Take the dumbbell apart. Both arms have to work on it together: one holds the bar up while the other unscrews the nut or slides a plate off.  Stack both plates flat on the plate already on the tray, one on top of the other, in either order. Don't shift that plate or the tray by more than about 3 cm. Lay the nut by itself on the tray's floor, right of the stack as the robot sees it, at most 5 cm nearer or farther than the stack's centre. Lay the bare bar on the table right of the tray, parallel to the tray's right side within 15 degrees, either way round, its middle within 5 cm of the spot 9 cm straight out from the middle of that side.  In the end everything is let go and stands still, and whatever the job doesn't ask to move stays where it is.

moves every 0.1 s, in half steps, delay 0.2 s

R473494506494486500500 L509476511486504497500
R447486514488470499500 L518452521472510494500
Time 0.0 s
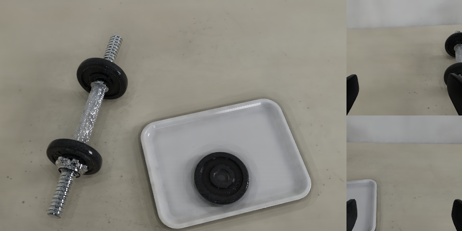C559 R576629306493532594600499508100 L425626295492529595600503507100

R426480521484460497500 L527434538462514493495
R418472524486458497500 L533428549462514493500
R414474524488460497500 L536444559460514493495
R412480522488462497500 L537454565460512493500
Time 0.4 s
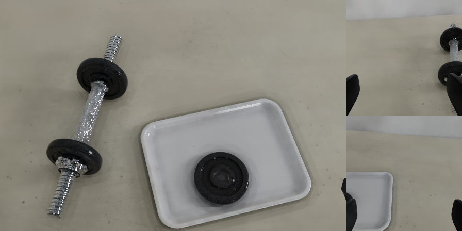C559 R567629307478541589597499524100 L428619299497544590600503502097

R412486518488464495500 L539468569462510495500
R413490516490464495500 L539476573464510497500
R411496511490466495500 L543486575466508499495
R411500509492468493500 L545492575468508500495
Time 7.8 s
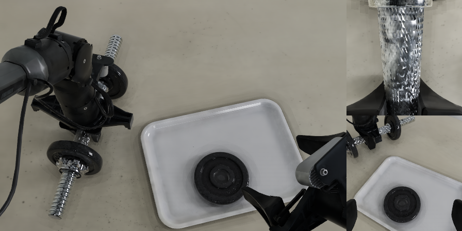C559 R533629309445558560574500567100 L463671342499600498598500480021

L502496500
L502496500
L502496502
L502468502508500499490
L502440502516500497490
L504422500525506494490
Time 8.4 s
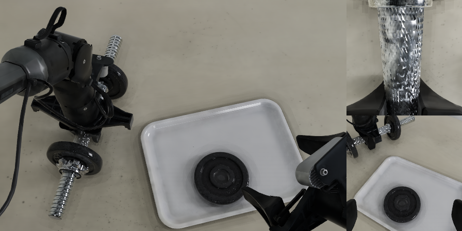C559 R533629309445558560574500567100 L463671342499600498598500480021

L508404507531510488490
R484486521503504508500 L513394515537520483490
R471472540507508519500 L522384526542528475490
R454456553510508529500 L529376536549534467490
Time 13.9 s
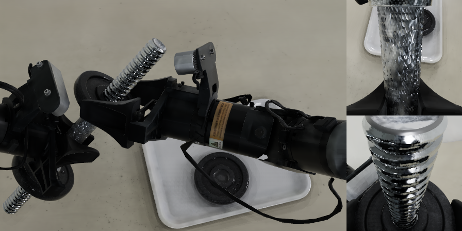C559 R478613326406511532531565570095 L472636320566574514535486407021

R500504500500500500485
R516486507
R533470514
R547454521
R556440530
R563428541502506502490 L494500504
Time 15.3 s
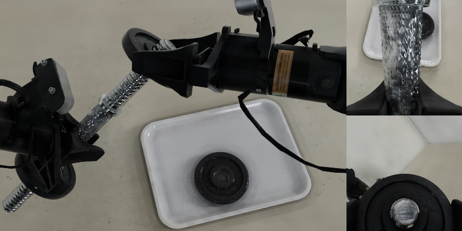C559 R495600334405516528531566568095 L474635321567573514535486407021

R513456509507504509490 L492504495
R512456507507504509490 L492504493
R512458507507504509490 L492504493
R510462507507504509490 L492506495
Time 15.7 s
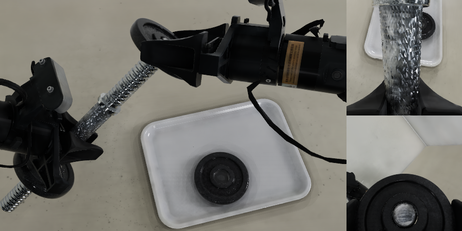C559 R497598336405516528532566568095 L474635321567573514535486407021

R506470504503502508490 L494508494
R500480500502500506490 L496508494
R496484496 L501508492
R493486491 L500510494
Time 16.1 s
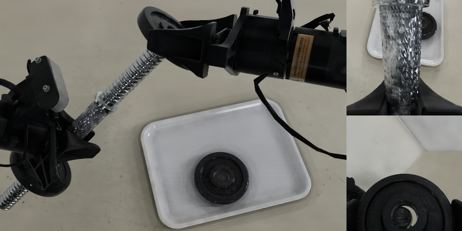C559 R499595337406514531533565569095 L473634321566573515535488407021

R493488491 L500508496
R495492492 L500506498
R494496494
R496498496
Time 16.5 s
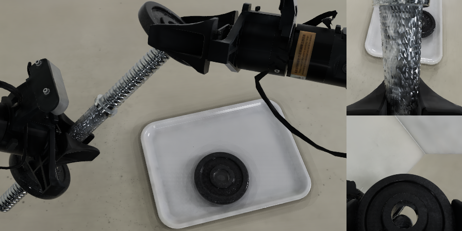C559 R499594338406513532532565569095 L473635320566574514535487407021

hold
hold
hold
hold
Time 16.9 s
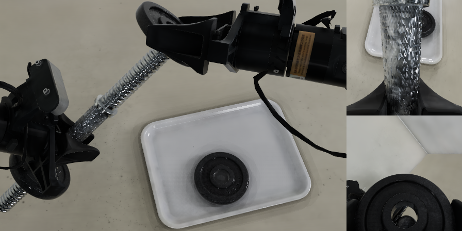C559 R498593337406512531531565569095 L473635320566574514535487407021

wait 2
R521502512502502500490 L500506506488488495490
R542504523 L499508512479476490490
R536520525512510501490 L501510516471468486490
R517538519520518499490 L499508520469462484490
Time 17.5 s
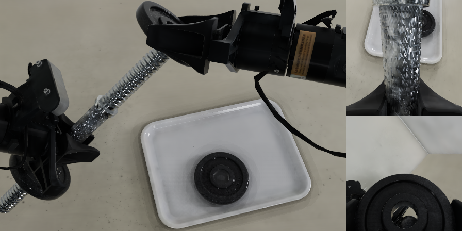C559 R499593337405511531530565569095 L473636320566574514536485408021

R501568510525526490490 L498508522469460484490
R496586506523532484490 L498508522467460484490
R504600504518532475490 L499508520467460484490
R512602501514530471490 L501508518467462482490
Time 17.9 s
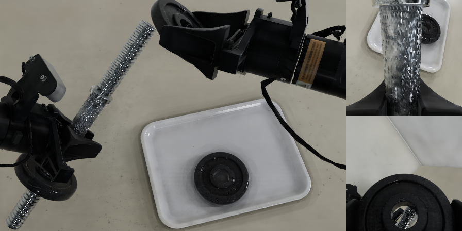C559 R502597339409506540536557574095 L472638323568572515551469420021

R516600495510524467490 L501506516467462482490
R519598489509520465490 L501506516465462481490
R521596484507514464490 L501506514465462479490
R522596478505512462490 L503506512465464479490
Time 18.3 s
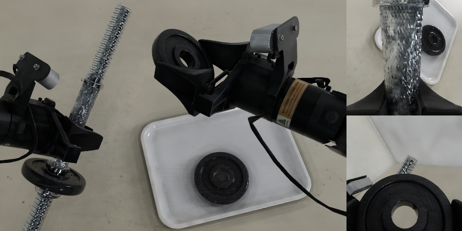C559 R503611339417515554555545571095 L472641327569570518563453438021

R524592472503508462490 L503506512465464479490
R526592470503506462490 L503504512465464479490
R529590466501504462490 L503504510465464479490
R529586464501502460490 L505504510466464477490
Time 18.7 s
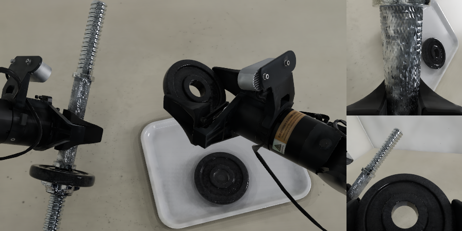C559 R507624336426528561567532566095 L471643330570568521570440461021

R531586460499500460490 L505504508464464477490
R533584456497498460490 L505504508464464477490
R537582455497494460490 L506502506464464477490
R538580453497492460490 L508500507466466477490
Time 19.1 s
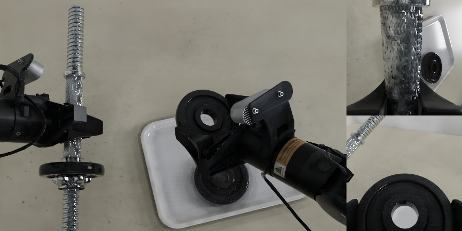C559 R512636331435542563574519564095 L471646333570566525571430486021

R533580456497492466490 L508500507466466475490
R531580460496492470490 L508500507466466475490
R522582470498492478490 L510500505466466475490
R514582477499492484490 L510498505466466475490
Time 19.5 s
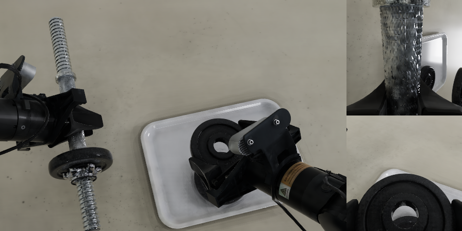C559 R518647325443554562576506565095 L470648336569566529565425513021

R505580484501492492490 L512498505466468475490
R503578486502494494490 L512496505466468473490
R501562486502494496490 L514492499476480478490
R501548486502494498490 L516484495487492483490
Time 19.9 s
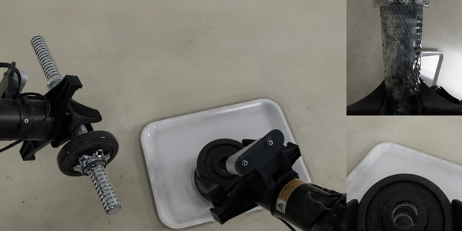C559 R520660323447559560576502565095 L469651339567566534554425539021

R501534484500492498490 L517480491495500488490
R501526484500492498490 L519478489499504490490
R501522482498492498490 L519478487499504490490
R503518480498492496490 L519478487499504490490
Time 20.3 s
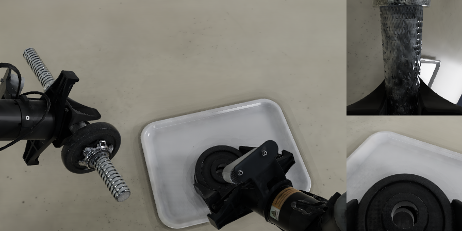C559 R520666323447558561576501565095 L468652340567566535547426548021

R503518480496492496490 L517480489499506490490
R504518478496492496490 L515482489499506492490
R503516480496492496514 L511486493500504494490
R504518478496492496505 L504490496
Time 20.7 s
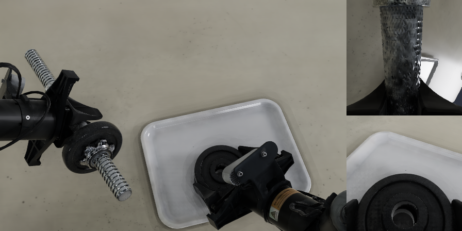C559 R520666324447557562576501565095 L469651339569564534545426549021

R506518478494492496500
R508524477493494491500
R514532477489496489500
R514528479491498491500
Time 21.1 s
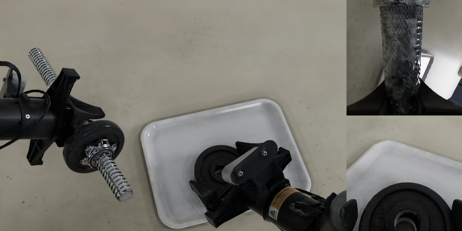C559 R518664324444554563575501566099 L470649339570563533544425548021

R511504483491498491500
R509484485490500493500
R509470487492500495500
R504472494
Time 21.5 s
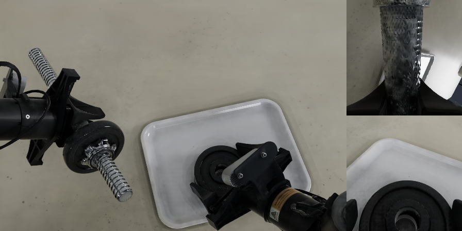C559 R519664323444556562574500567099 L470649338570563533544425548021

R498466502
R496464506
R496462506
R495464508
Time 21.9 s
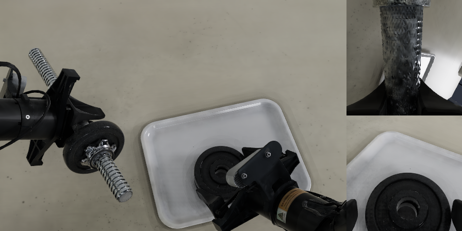C559 R521662320446560559574500568099 L470649338570563533544425548021

R493466508
R493466510
R491464511
R491464511
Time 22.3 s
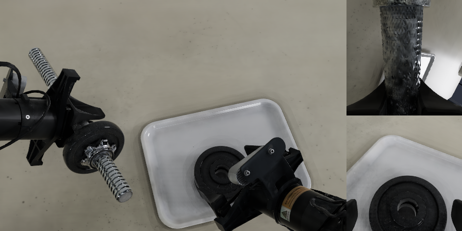C559 R521659320446561558574500568099 L470649338570563533545425548021

R491470511504502504500
R491476511504502504500
R491480511504502504500
R491480513506502504500
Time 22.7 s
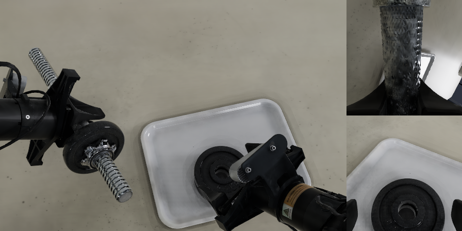C559 R521657320446561558574500568099 L470649338570563533545425548021

R491478513506502504500
R493482512506502504500
R496490506
R500496504
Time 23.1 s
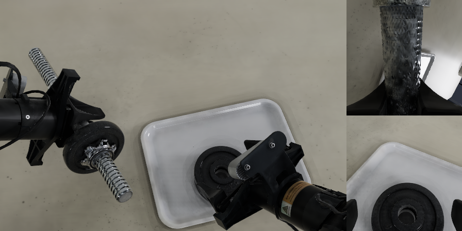C559 R521655321446560559574500568099 L470650338570563533545425548021

R500496502
hold
hold
hold
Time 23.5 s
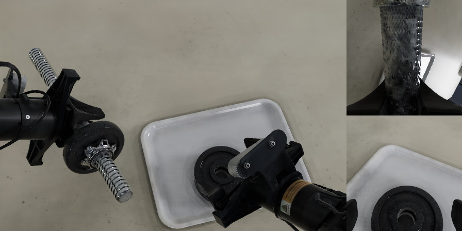C559 R521655321446559560574500567099 L470650338570563533545425548021

hold
R486486523496504504500
R473476542492510505500
R464466552485514507500
R466464550481514507500
R471462546479516507500
R471458542479516507500
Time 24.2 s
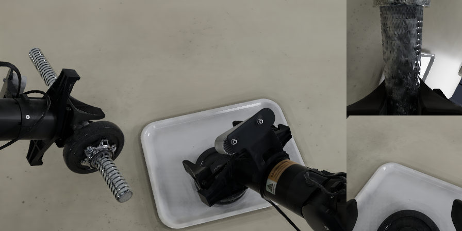C559 R515649328446558561576504564099 L470650338570563533545425548021

R471456536477514506500
R470452532477512508500
R468456522473510508500
R469460514471506506500
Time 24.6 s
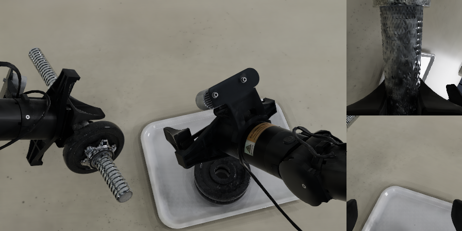C559 R508641336447561559581514557099 L470650338570563533545425548021

R466468503470502502494
R460476493468498502494
R451488478462494501491
R448500472458492497494
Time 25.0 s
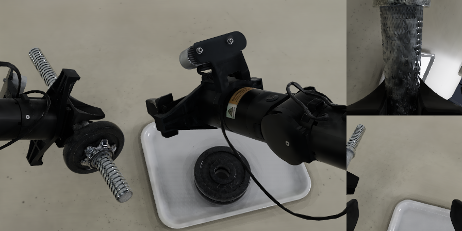C559 R502631339447565554582525551095 L470650338570563533545425548021

R447512460454490493490
R445518452453488490492
R450520444453488488488
R458520445457488489491
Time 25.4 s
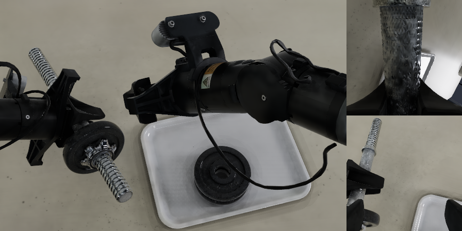C559 R493628336445574539580535548083 L470650338570563533545425548021

R468518449463490489500
R483516465475494492500
R488514469479494492492
R490512471480494493492
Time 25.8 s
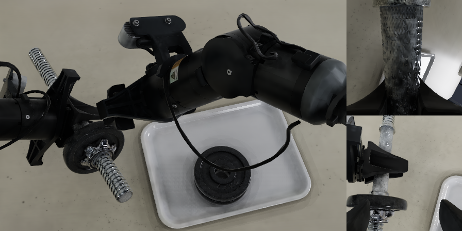C559 R485628329446582520579541546073 L470650338570563533545425548021

R490512471480494493500
R492512473482496493500
R492512473482496495500
R492512475484496495500
